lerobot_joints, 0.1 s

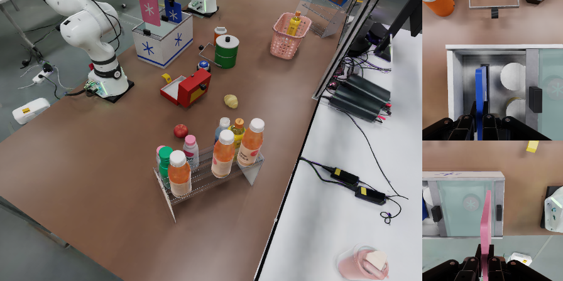R joints -4 -63 45 -136 47 68 28, 47 -203 373, -30 0 -95, 1 -100 0, 9. L joints -51 -7 -41 -133 3 127 -94, 20 32 246, 12 0 -99, 3 -100 0, 9. Camera 867 -1152 877, -24 54 -81, 88 47 5
{"right_j1.pos": -3.8, "right_j2.pos": -63.0, "right_j3.pos": 44.9, "right_j4.pos": -136.1, "right_j5.pos": 47.0, "right_j6.pos": 67.7, "right_j7.pos": 27.6, "right_grip.pos": 10, "left_j1.pos": -51.0, "left_j2.pos": -7.0, "left_j3.pos": -40.9, "left_j4.pos": -132.5, "left_j5.pos": 3.3, "left_j6.pos": 127.5, "left_j7.pos": -93.7, "left_grip.pos": 10}

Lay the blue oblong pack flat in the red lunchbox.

{"right_j1.pos": -3.8, "right_j2.pos": -63.0, "right_j3.pos": 44.9, "right_j4.pos": -136.1, "right_j5.pos": 47.0, "right_j6.pos": 67.7, "right_j7.pos": 27.6, "right_grip.pos": 0, "left_j1.pos": -51.2, "left_j2.pos": -10.4, "left_j3.pos": -39.5, "left_j4.pos": -128.5, "left_j5.pos": -0.7, "left_j6.pos": 120.6, "left_j7.pos": -88.3, "left_grip.pos": 0}
